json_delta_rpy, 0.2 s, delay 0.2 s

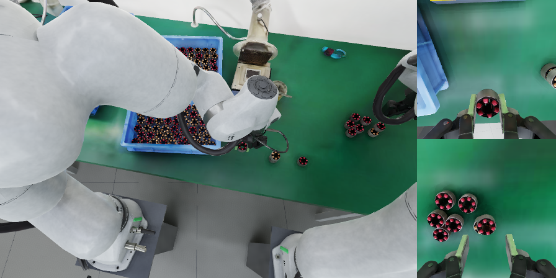R 520 -589 93, 0 1 -100, 1 -100 -1, 55. L 312 -63 88, -1 0 -100, -1 -100 0, 34. Camera -2 -3 831, 40 8 -91, 19 -98 0

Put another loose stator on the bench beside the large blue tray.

{"left": {"position": {"x": -1.0, "y": -2.9, "z": -4.3}, "grip": 0.00}}
